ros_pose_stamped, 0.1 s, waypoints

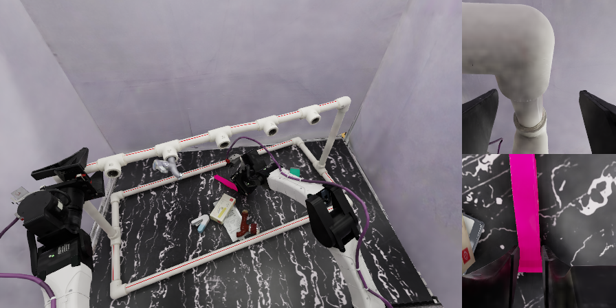R 497 -5 21, 42 47 -78, 73 -68 -1, 23. L 371 409 389, 97 25 -1, 1 1 100, 84. Camera -41 55 844, 67 -3 -74, -7 -100 -3
right_pose: {position: {x: 0.4969, y: -0.0047, z: 0.0211}, orientation: {x: -0.864, y: -0.376, z: -0.304, w: 0.138}}
right_gripper: {position: 0.0232}
left_pose: {position: {x: 0.3712, y: 0.4086, z: 0.3892}, orientation: {x: 0.434, y: 0.562, z: 0.555, w: 0.433}}
left_gripper: {position: 0.0843}

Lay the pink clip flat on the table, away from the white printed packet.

right_pose: {position: {x: 0.4871, y: -0.0080, z: 0.0479}, orientation: {x: -0.866, y: -0.374, z: -0.301, w: 0.139}}
right_gripper: {position: 0.0000}
left_pose: {position: {x: 0.3711, y: 0.4086, z: 0.3883}, orientation: {x: 0.433, y: 0.565, z: 0.555, w: 0.431}}
left_gripper: {position: 0.0849}
